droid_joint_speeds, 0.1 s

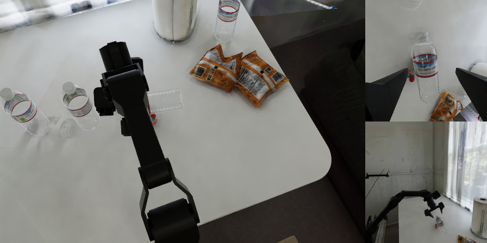R joints -1 135 125 -56 5 -76, 556 -27 101, 41 -9 -91, 87 -26 42, 82. Camera 141 8 815, 39 -16 -91, -36 -93 1

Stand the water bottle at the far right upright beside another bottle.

[-0.02, 0.05, 0.08, -0.12, 0.01, -0.30, 0.05]
